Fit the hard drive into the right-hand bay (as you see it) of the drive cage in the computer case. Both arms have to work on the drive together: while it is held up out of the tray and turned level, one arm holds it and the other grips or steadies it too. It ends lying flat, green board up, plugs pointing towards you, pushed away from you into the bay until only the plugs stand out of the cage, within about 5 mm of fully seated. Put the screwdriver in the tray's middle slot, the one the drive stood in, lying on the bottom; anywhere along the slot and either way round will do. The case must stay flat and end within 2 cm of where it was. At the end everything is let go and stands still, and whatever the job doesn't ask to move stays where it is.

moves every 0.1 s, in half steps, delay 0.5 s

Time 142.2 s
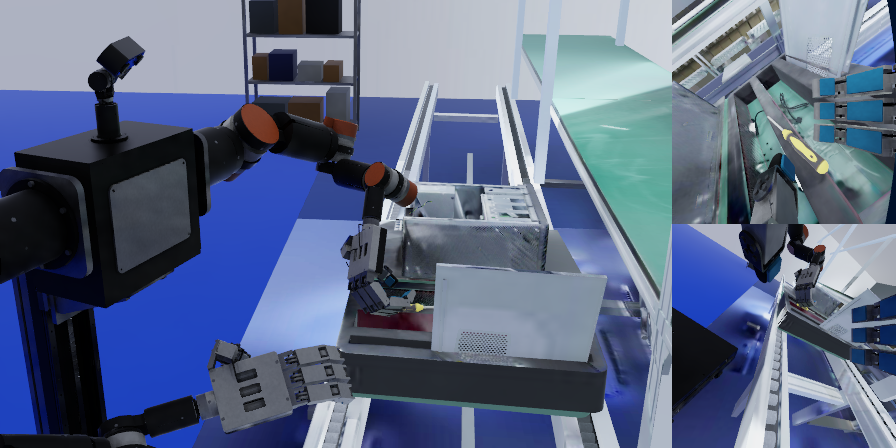C520 R475679540502562578404480518123e372666456 L538697663584550521507530405042e500639749 E526543

L500504500
L500506500
L500506500
L500504500
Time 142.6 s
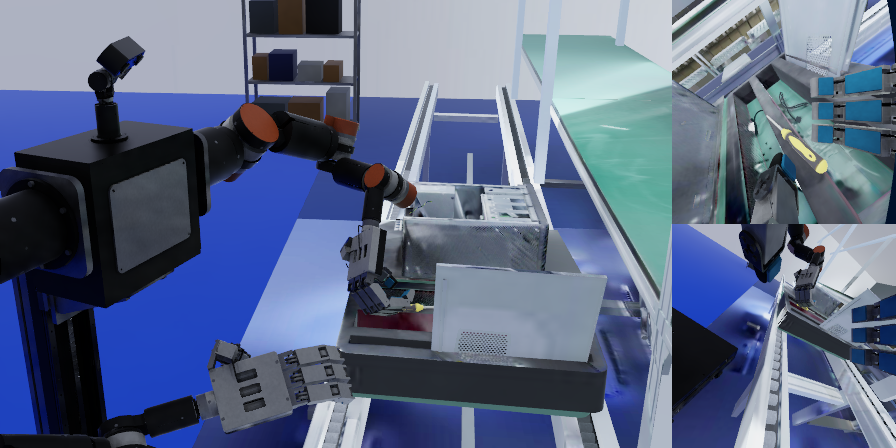C520 R475679540502562578404480518123e372666456 L538698663584550522507530405038e500639749 E526543

L500504500
L500506500
L500506498
L500506498e500488504
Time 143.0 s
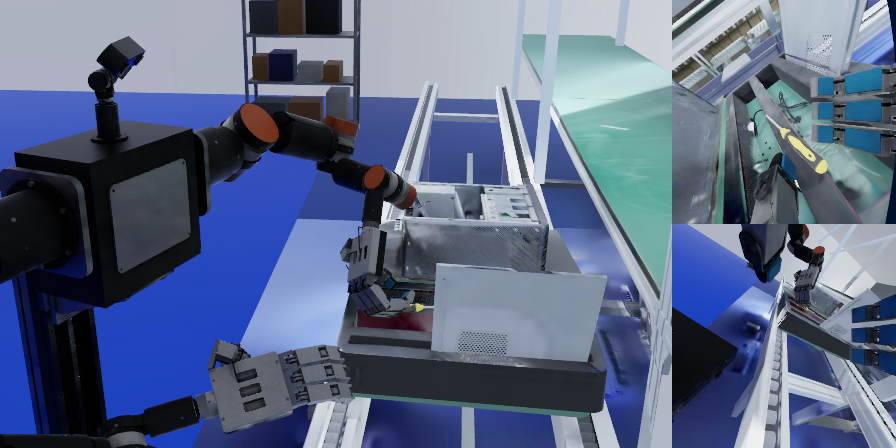C520 R475679540502562578404480518123e372666456 L538699663584550522507530405038e500639749 E526543

L500506500498502498500e500486504
L500504502
L498506502
hold
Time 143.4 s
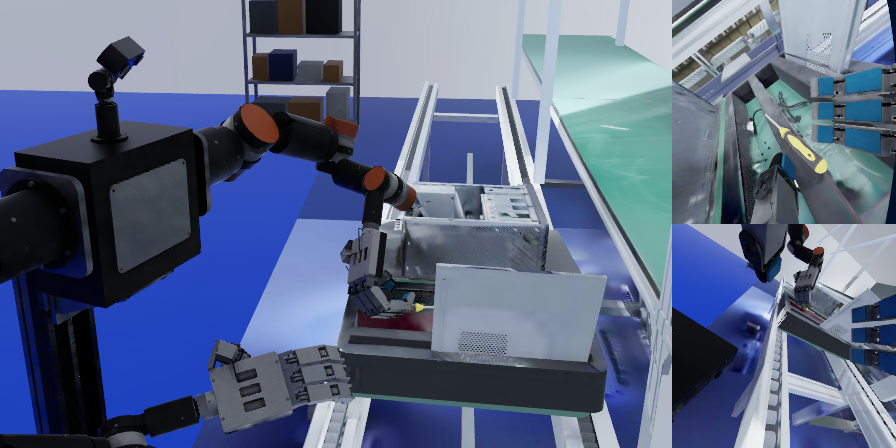C520 R475679540502562578404480518123e372666456 L538700663584550522507530405038e500639749 E526543

L500502500
L500504500
L500506500
L500506500
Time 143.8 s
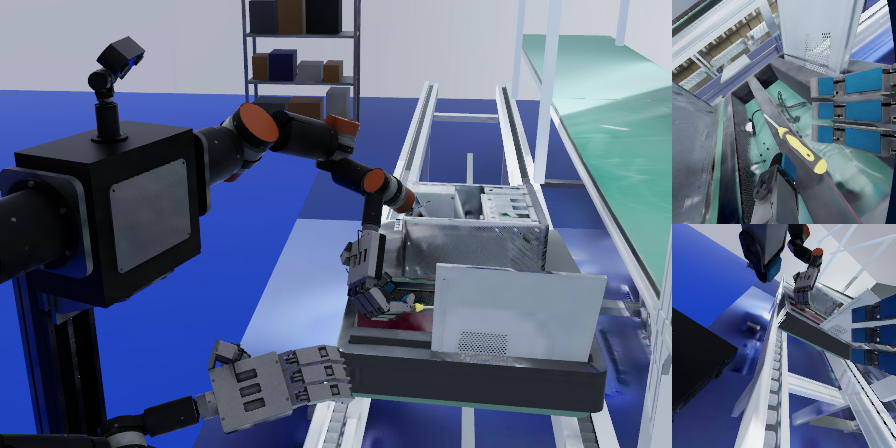C520 R475679540502562578404480519123e372666456 L538701663584549520506529404038e499638750 E526543

L500506500
L500506500
L498504500
L498504500
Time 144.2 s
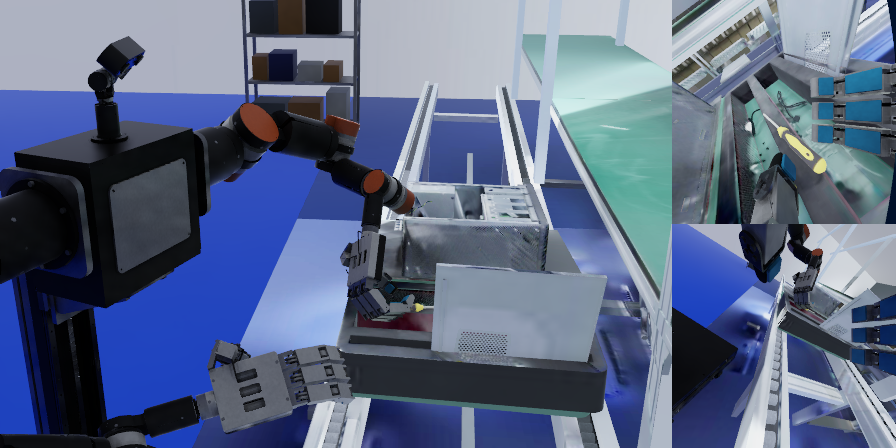C520 R475679540502562578404480519123e372666456 L538701663584549520506529404038e499638750 E526543

L500506500
L500506500e504490498
L500506498e504490498
hold
